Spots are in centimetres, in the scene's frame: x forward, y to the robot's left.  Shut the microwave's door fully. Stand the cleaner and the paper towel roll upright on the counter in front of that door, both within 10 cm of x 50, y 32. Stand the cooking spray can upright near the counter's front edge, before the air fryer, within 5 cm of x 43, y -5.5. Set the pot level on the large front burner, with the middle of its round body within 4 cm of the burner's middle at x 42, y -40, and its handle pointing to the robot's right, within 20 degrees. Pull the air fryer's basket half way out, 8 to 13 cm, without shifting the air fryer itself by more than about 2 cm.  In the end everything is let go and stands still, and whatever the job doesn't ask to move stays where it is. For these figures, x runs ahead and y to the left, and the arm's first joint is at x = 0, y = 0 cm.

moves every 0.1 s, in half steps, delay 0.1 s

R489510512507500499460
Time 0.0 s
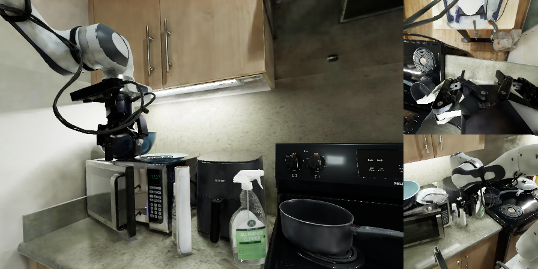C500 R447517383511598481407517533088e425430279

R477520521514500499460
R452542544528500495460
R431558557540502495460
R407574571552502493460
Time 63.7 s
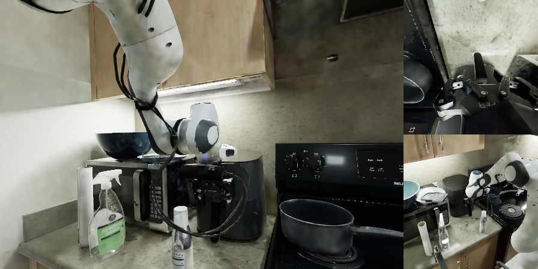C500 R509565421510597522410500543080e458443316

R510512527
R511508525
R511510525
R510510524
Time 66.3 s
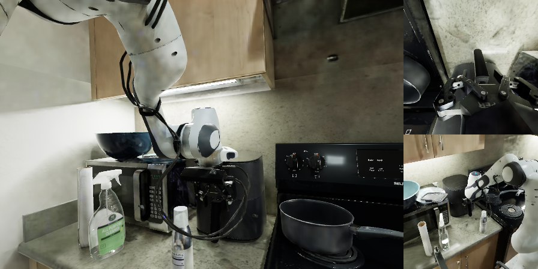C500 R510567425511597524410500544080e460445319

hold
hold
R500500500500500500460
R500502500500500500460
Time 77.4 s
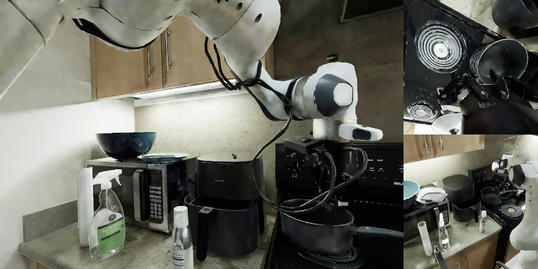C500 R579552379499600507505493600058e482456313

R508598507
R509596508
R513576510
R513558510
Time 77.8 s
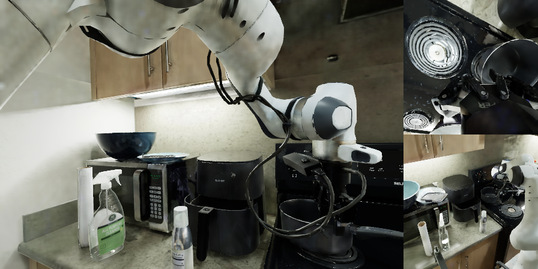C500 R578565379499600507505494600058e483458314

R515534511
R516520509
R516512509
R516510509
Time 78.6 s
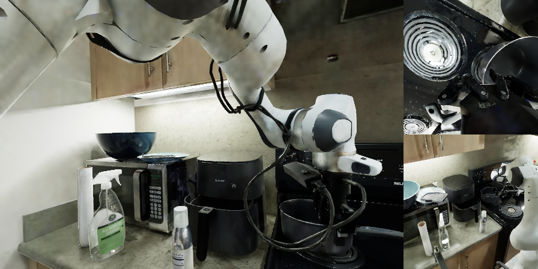C500 R579570379500600507506493600058e485460315

R509506505
R507500504
R507498504
R503496502
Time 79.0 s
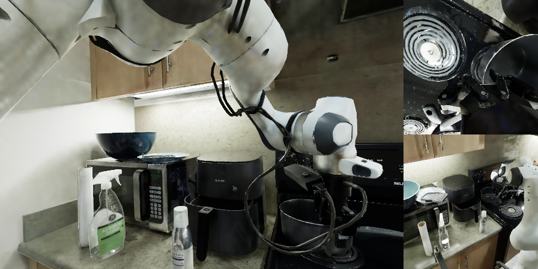C500 R580571380500600507505493600058e485461315

hold
hold
hold
hold
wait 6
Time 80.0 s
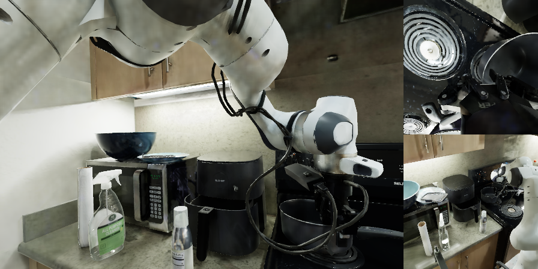C500 R580570380501600507505493600058e485461315

hold
hold
hold
R500500500500500500460
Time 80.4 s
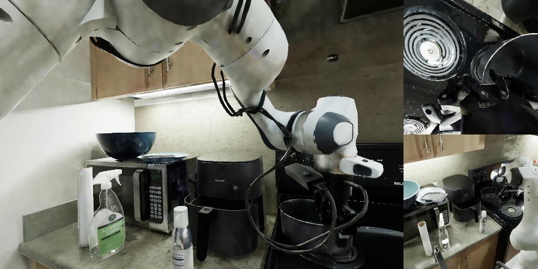C500 R580571380500600507505493600058e486461315

R500500500500500500460
R500500500500500500460
R500500500500500500460
R500500500500500500465
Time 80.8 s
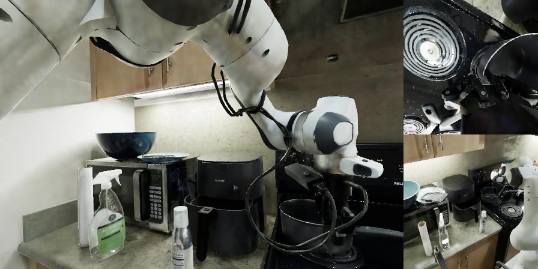C500 R580571380500600508505492600030e485461315

R500500500500500500475
R500500500500500500484
R501500498500500500494
R499502497500500500494
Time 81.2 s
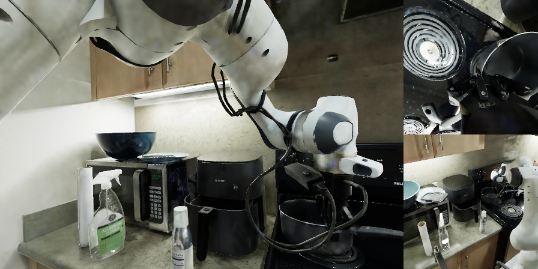C500 R580570380500600508505492600007e485461315

R499502497500500500494
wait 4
R499452497
R499404497
R499404497
R503412502
R503434506
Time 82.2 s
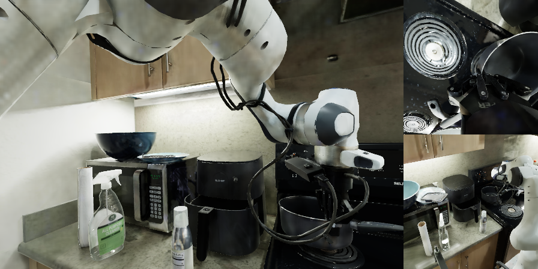C500 R580565379499600507505493600007e485460315

R502458505
R503470506
R503472506
R503474506
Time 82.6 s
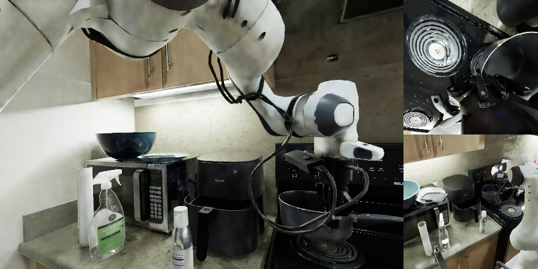C500 R579561379499600507505493600007e483458314

R502476505
R500484504
R498492503
hold
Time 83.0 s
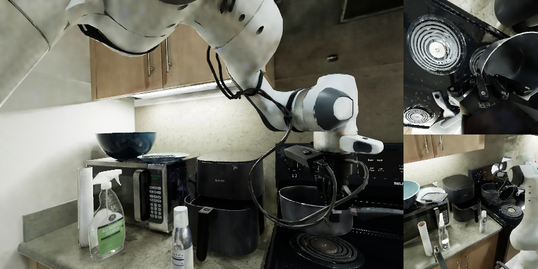C500 R580558380500600508505492600007e483457313

R497506501
R500506500
R500506500
R500506500
R495500484500496500494
R492494466500492500494
R486480432500484500494
R478466400501476498494
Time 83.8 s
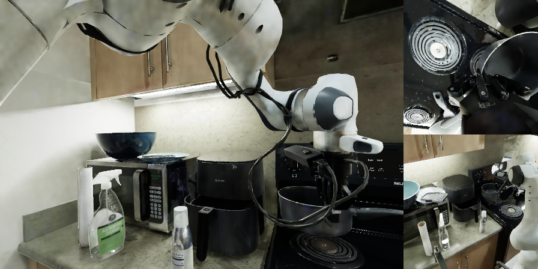C500 R579558378500600507503493600007e482456312

R471454373501468498494
R463450358501464498494
R460456356504462498494
R459466357504462498494
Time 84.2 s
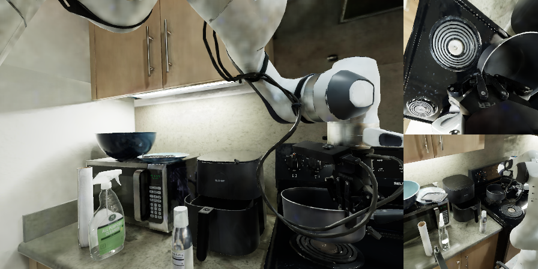C500 R578553361499600506489494599007e478450306

R464486365504462498494
R471500373504462498494
R482518386505466496494
R492528397505468496494
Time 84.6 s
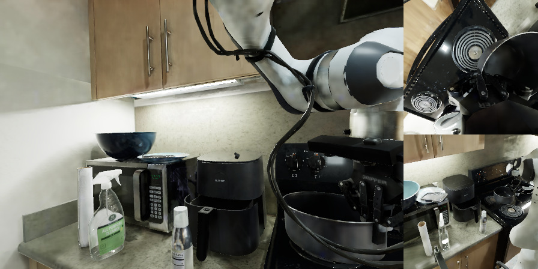C500 R574551341496600505472494596007e472443298

R500536410505472496494
R504540420505474496494
R506544437505478496494
R506548448505482496494
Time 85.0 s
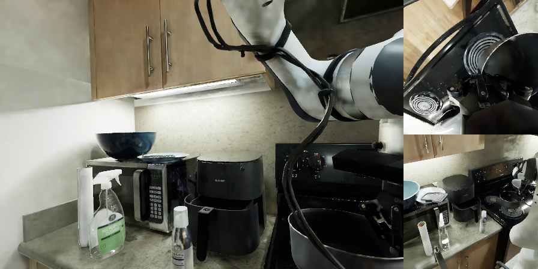C500 R574557327495600505459493591007e472442294

R508552465503488495494
R510556478503490495494
R510552490503494495494
R510548494505496496494
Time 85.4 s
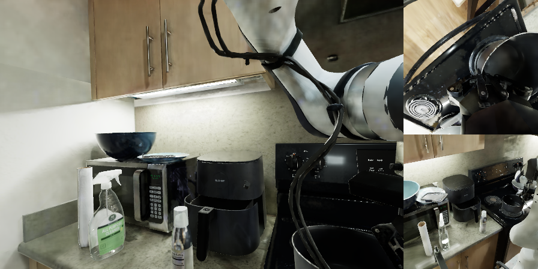C500 R574564321495600505454493589007e474443293

R511538497505496496494
R511530497503496495494
R512522495
R511516497
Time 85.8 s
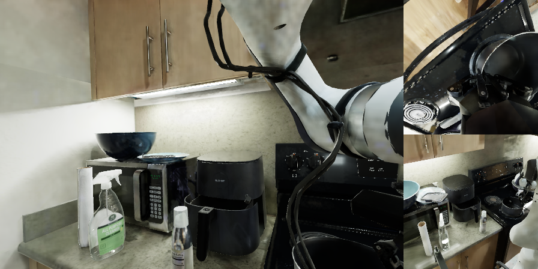C500 R574570321495600506453493588007e476445294

R509510496
R509508496
R509508496
R509508496
R509508496
R509508496
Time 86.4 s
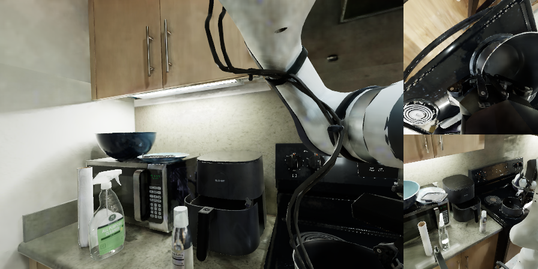C500 R574571321496600506453493588007e477445294

R506506497
R503506495
R503504495
R502504497
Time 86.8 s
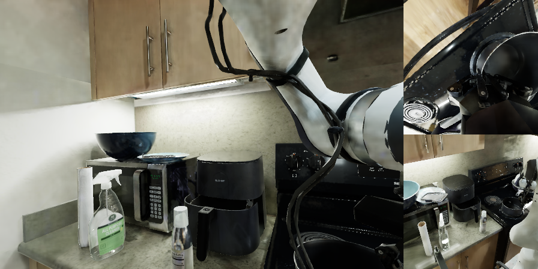C500 R575571321497600507452492588007e477445294

R502504497
R502504497
R502504497
R501504498
R501504498
R499504497
R499504497
R499504497
R501504498499500502540
R501504498499500502540
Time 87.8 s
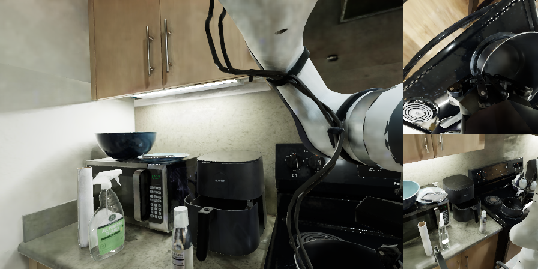C500 R575571321497600507452492588008e477445294

R499502497499500502540
R496500502499500502540
R497496505499500502540
R496494507499500502535
